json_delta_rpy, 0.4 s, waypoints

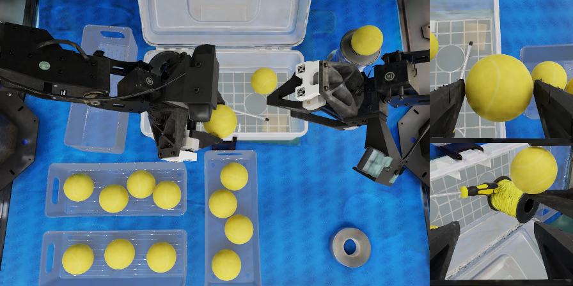R 18 -98 205, 4 72 -69, 4 69 72, 61. L 6 4 171, -3 -70 -71, -100 5 0, 53. Camera -137 10 678, 20 0 -98, 1 -100 0

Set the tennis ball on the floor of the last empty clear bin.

{"right": {"position": {"x": 82.5, "y": -103.7, "z": -7.6}, "rotation": {"roll": -22.1, "pitch": 0.9, "yaw": -18.1}, "grip": 1.00}, "left": {"position": {"x": 28.1, "y": 129.1, "z": -29.5}, "rotation": {"roll": 22.0, "pitch": 7.8, "yaw": -6.2}, "grip": 0.76}}
